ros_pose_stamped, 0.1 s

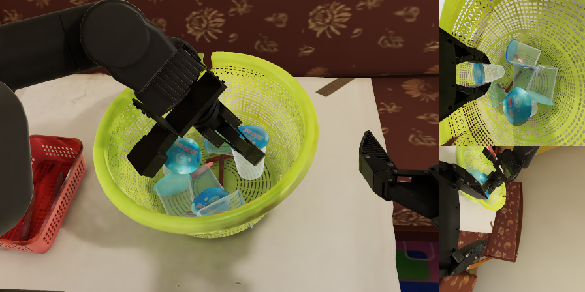R 370 -334 285, 93 25 -28, 26 -96 1, 108. L 481 -121 90, 27 -34 -90, 76 65 -2, 53. Camera 3 -193 698, 61 16 -77, 10 -99 -12
right_pose: {position: {x: 0.3696, y: -0.3336, z: 0.2846}, orientation: {x: -0.793, y: -0.108, z: -0.595, w: 0.077}}
right_gripper: {position: 0.1080}
left_pose: {position: {x: 0.4814, y: -0.1206, z: 0.0904}, orientation: {x: 0.405, y: 0.887, z: -0.100, w: 0.197}}
left_gripper: {position: 0.0532}

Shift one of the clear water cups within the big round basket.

left_pose: {position: {x: 0.4762, y: -0.1378, z: 0.0816}, orientation: {x: 0.454, y: 0.858, z: -0.088, w: 0.224}}
left_gripper: {position: 0.0137}
